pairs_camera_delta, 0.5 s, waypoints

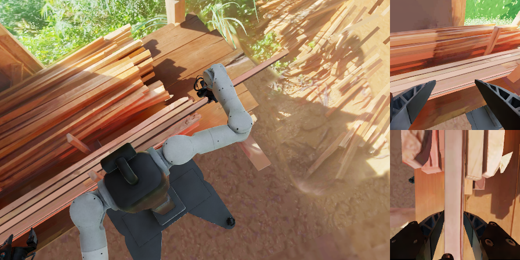R 71 -175 1580, -11 40 91, -57 -77 27, 31. L -748 452 1212, -25 -55 80, 95 -28 11, 80. Camera 1563, 0 -32 -95

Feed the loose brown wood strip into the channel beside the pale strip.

R: position x=-14 y=+4 z=-19 rotation rx=-0.3 ry=-1.1 rz=+0.0 grip=-31 | L: position x=+0 y=+0 z=+0
